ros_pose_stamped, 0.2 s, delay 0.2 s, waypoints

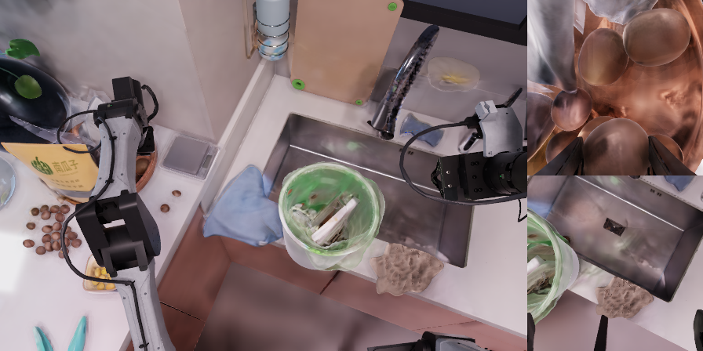R 283 -295 315, 45 -1 -89, 2 -100 2, 98. L 551 369 76, 24 39 -89, 15 -92 -37, 39. Camera 54 56 842, 45 -3 -89, -10 -99 -2
right_pose: {position: {x: 0.2834, y: -0.2950, z: 0.3154}, orientation: {x: 0.972, y: 0.012, z: 0.234, w: 0.009}}
right_gripper: {position: 0.0982}
left_pose: {position: {x: 0.5515, y: 0.3685, z: 0.0759}, orientation: {x: -0.970, y: -0.048, z: -0.134, w: 0.197}}
left_gripper: {position: 0.0391}

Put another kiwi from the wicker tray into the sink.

right_pose: {position: {x: 0.2833, y: -0.2949, z: 0.3155}, orientation: {x: 0.972, y: 0.012, z: 0.234, w: 0.009}}
left_pose: {position: {x: 0.5253, y: 0.3111, z: 0.1411}, orientation: {x: -0.966, y: -0.002, z: -0.197, w: 0.168}}
left_gripper: {position: 0.0372}
